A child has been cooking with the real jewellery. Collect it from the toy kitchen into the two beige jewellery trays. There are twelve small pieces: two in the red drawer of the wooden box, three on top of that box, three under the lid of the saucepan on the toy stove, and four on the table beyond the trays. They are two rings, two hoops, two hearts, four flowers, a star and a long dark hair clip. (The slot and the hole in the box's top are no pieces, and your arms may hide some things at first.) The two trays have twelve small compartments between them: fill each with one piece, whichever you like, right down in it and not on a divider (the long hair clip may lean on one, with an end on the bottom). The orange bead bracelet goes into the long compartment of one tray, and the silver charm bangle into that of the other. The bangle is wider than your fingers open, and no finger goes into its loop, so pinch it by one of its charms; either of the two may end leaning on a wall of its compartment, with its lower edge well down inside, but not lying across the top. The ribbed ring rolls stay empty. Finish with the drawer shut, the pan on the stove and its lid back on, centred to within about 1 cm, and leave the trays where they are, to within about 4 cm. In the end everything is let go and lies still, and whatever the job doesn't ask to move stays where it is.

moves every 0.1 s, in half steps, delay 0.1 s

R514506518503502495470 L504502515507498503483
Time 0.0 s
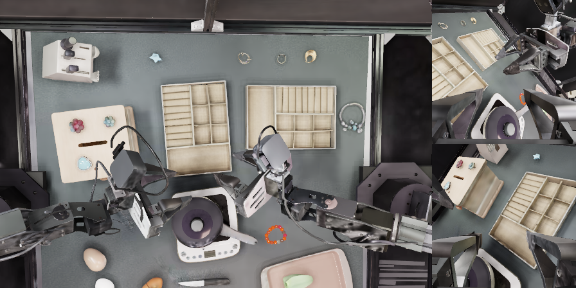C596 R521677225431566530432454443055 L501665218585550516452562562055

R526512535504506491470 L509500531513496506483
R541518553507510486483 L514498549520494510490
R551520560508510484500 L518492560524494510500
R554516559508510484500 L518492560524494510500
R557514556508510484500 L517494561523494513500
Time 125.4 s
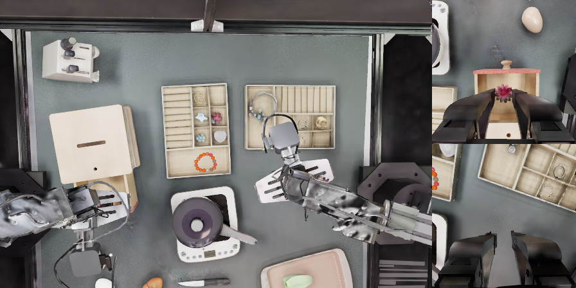C596 R555690217502600501406502467016 L458684201505597475599499514020

R507498499
hold
hold
hold
hold
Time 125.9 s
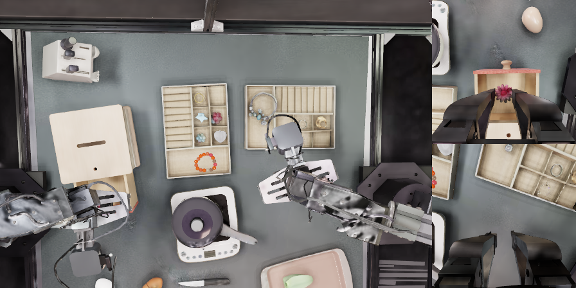C596 R556689216502600501406502467016 L458684201505597475599499514020

R509500478499498497523 L517498515500488500490
R516500457499498497523 L530500530501478503490
R523500433500498500514 L549500546502468501490
R528500420 L559500557504462500490
R522500437 L548498548503470499490
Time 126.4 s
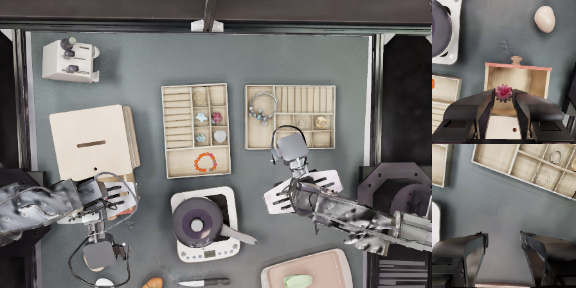C596 R559689210503600500406503467039 L464684205507597476596500527020

R519502447 L550498549503470499490
R516502452 L556500554503464499490
R513504460 L548500548503470499490
R506502474 L550502549503472499490
R501504489 L556504554504468500490
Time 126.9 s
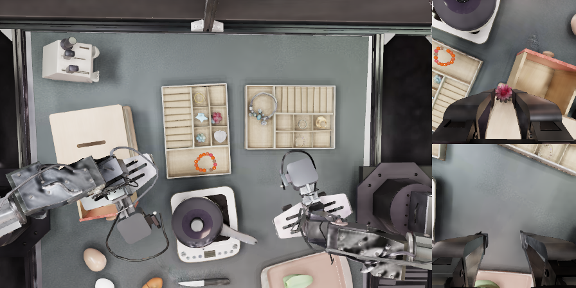C596 R563689200502600501406502466039 L473685214511597479588500547020

R501504494 L555504556504470500490
R500504496 L555508556502466501490
R500502496 L559508557502460501490
R498502495 L563514562504458500490
R500502496 L563514564504460500490
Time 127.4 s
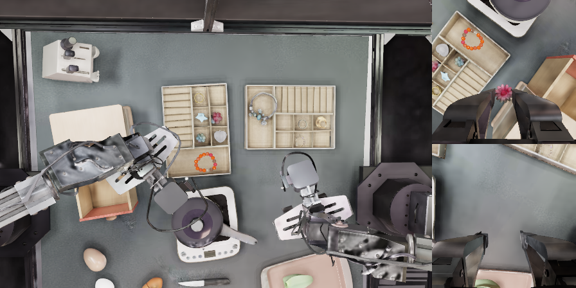C596 R563689199502600501406502466039 L485687225513598483573502568020

R499502497 L551510551503470499490
L550510553503470499490
L555512556504466500490
L549508550504470500490
L552508554504470500490
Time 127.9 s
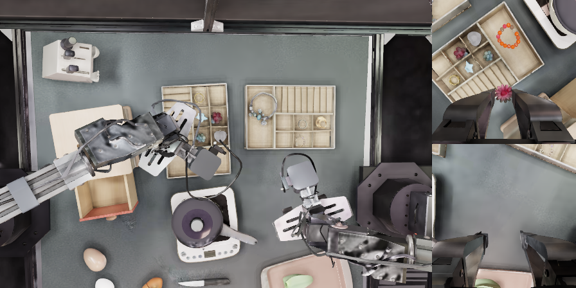C596 R563689199502600501406502466039 L497692235514598488553503585020

L558508559504466497490
L548506552504470497490
L550504553504470500490
L555504556504468500490
L549504550503472499490
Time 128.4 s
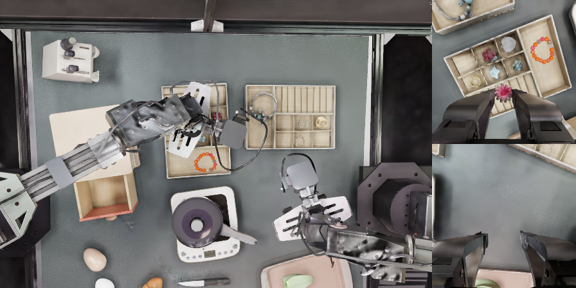C596 R563689199502600501406503466039 L509696246514599494529502596020

L549502555504470497490
L554502559505468498490
L548500552505472498490
L542500547505472498490
L536500540505474498490
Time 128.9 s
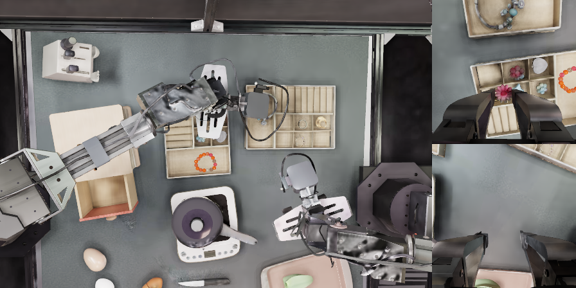C596 R563689199502600501406503466039 L519701256512599497506502600020

L529498536505478498490
L516500526504488497490
L507500519504494495490
L502500514503496495490
L501500512503498495490
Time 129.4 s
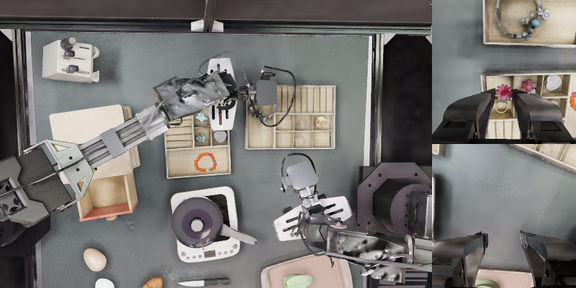C596 R563689199502600501406503466039 L523705260511599500496501600020

L497504507
L497504507
L497502505
L497500507
L499494506
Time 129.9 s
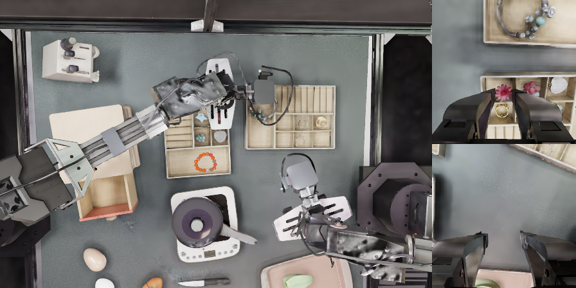C596 R563689199502600501406503466039 L523708260512599500495501600020

L498490508
L498490508
L498488508
L500486509
L501486507
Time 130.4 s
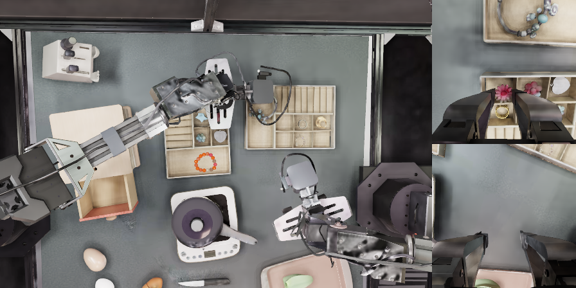C596 R563689199502600501406503466039 L522709260512599500495501600020

L502486505
L503486504
L502486501
L502488501
L502492501
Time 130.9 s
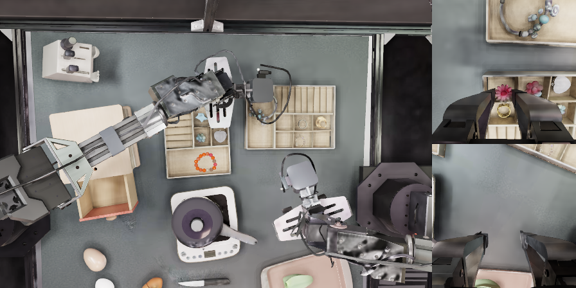C596 R563689199502600501406503466039 L522708261513599500494500600020

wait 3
L501510498
L501520498
L500528500
L499538497
L497534496
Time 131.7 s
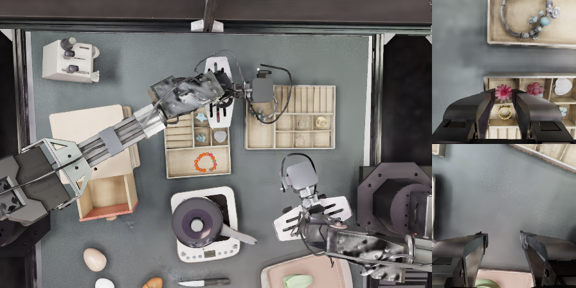C596 R563689199503600501406503466039 L523709261515599502494499600020

L496528498
L495526496498500504514
L495526496498500504505
L495524496
L495522496
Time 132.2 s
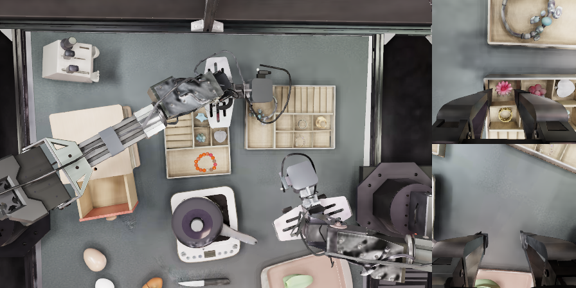C596 R563689199503600501406503466039 L523710262515599502494499600028

L495520496
L497514496
L501506498
hold
hold
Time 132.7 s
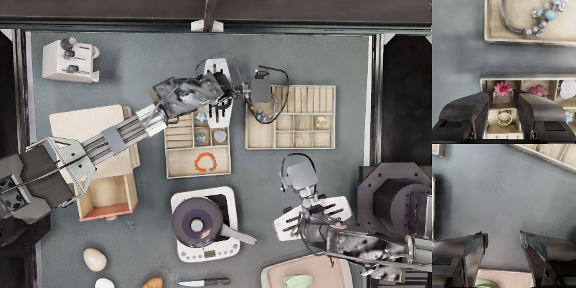C596 R563689199503600501406503466039 L522713261514599501494500600025

L501470498
L502442496
L487430480504498500476
L478422463510498498476
L472434453510498498489
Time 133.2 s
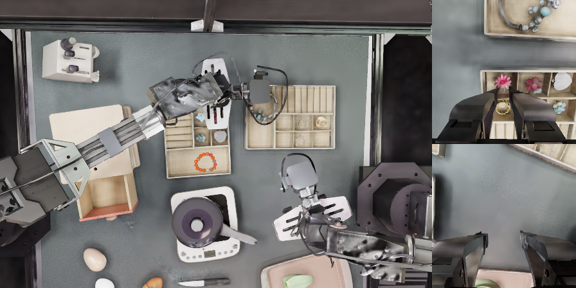C596 R563689199503600501406503466039 L520708260511599501493499600006

L468448442509500500500
L460454441509498500500
L454456438511498501500
L468466451509500500500
L467468453508500502500
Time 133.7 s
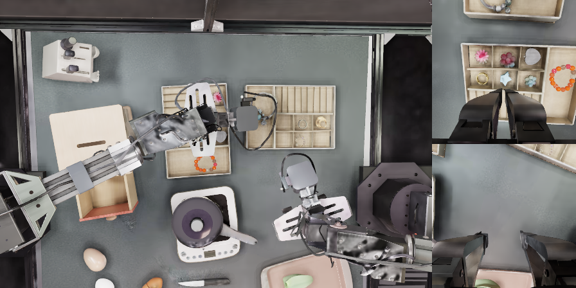C596 R563689199503600501406503466039 L511699248509599508492493599000

L460466450508498502500
L454462440508498502500
L467470453507500499500
L466472455507498499500
L457472450508496502500
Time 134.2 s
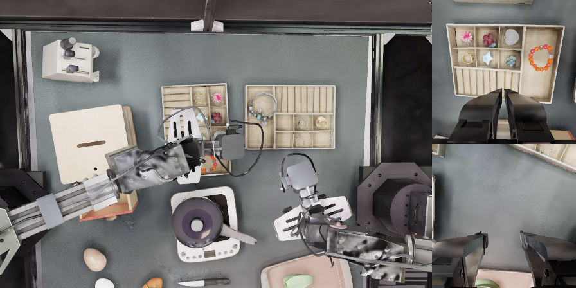C596 R563689199503600501406503466039 L504694238507599512491488599000

L454468440510498503500
L465476452507500503500
L463478453507500503500
L455478450507498503500
L448472442509498504500
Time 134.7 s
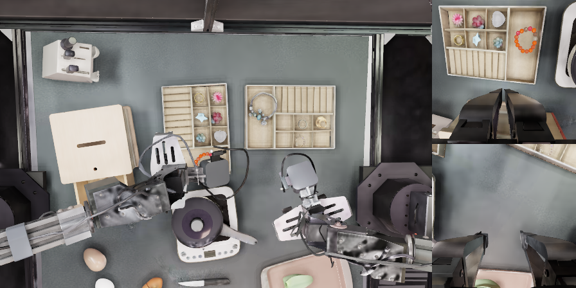C596 R563689199503600501406503466039 L494689226504598518489482598000

L463480453507500503500
L462480455507500503500
L455480450509498504500
L448474442509498504500
L462482455507500503500
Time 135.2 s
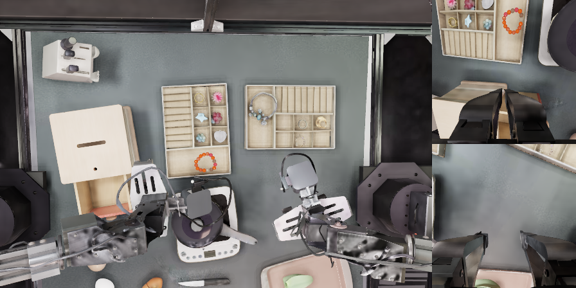C596 R563689199503600501406503466039 L485683215502597524488476596000

L461484457506498505500
L455486451508496506500
L448484442510498507500
L462488455509500504500
L461500457509498504500
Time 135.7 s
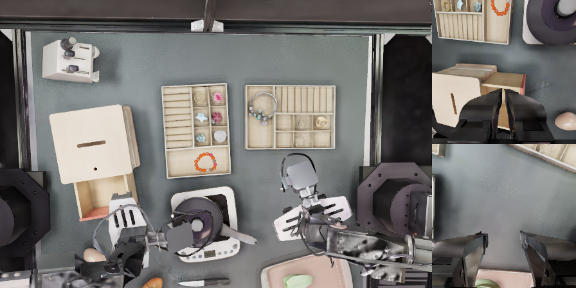C596 R563689199503600501406503466039 L476679203499596529487471595000

L455508451508498506500
L446512441510500507500
L461510457508500506500
L462520459508498506500
L456530457510496507500
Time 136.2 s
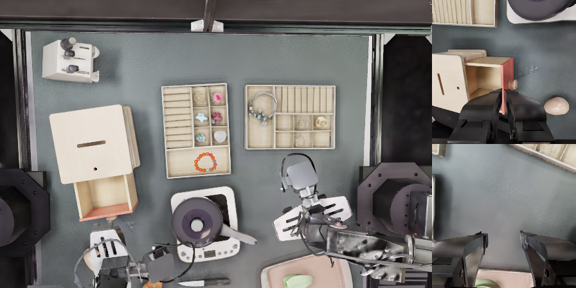C596 R563689199503600501406503466039 L467680192497594533487466593000

L455532451510500507500
L469552467508502506500
L482574487506500505500
L492588498
L496592500
